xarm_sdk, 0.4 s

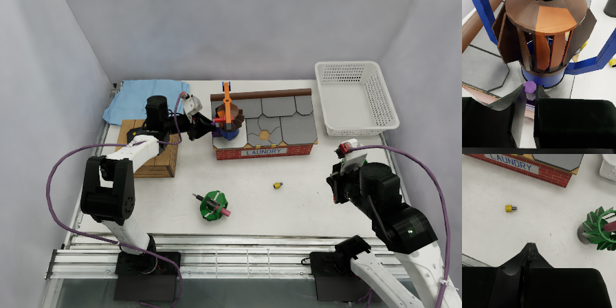R 181 -232 244, 80 31 -51, 36 -93 1, 0. L 415 106 182, 35 -92 -19, -94 -35 0, 13. Camera -157 10 958, 51 3 -86, 1 -100 -4
right.set_servo_cartesian([180.7, -232.3, 243.9, 178.9, -59.1, 22.1])
right.set_gripper_position(0)
left.set_servo_cartesian([414.8, 106.4, 181.8, -178.9, -79.0, -70.4])
left.set_gripper_position(135)

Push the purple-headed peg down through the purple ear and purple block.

right.set_servo_cartesian([180.7, -232.2, 243.8, 179.0, -59.1, 22.0])
left.set_servo_cartesian([408.4, 109.1, 145.6, -195.4, -74.6, -53.1])
left.set_gripper_position(0)
